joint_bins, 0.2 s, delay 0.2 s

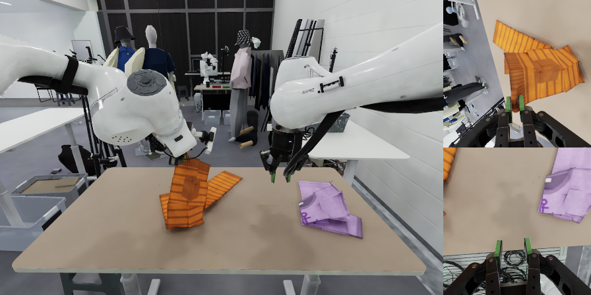R joints 32 -20 -4 -133 -4 118 31, 421 -203 206, 9 0 -100, 1 -100 0, 37. L joints -35 -17 -3 -137 43 147 30, 485 107 254, 64 -2 -77, -76 12 -64, 12. Camera -158 -32 563, 92 2 -40, 1 -100 -1

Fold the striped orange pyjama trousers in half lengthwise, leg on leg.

128 128 128 128 128 128 128 112 133 126 120 107 143 144 102 0
